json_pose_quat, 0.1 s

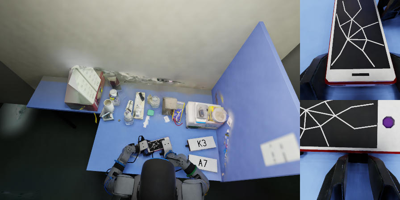R 216 -55 18, 48 18 -86, 34 -94 -1, 23. L 231 37 11, 30 -82 -48, -94 -34 0, 69. Camera 6 42 1026, 50 2 -87, 8 -100 2
{"right": {"position": [0.216, -0.055, 0.018], "rotation": [0.050, -0.949, -0.165, -0.263], "gripper": 0.023}, "left": {"position": [0.231, 0.037, 0.011], "rotation": [0.291, 0.704, -0.495, 0.417], "gripper": 0.069}}

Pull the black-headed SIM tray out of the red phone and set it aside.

{"right": {"position": [0.211, -0.056, 0.018], "gripper": 0.015}, "left": {"gripper": 0.058}}
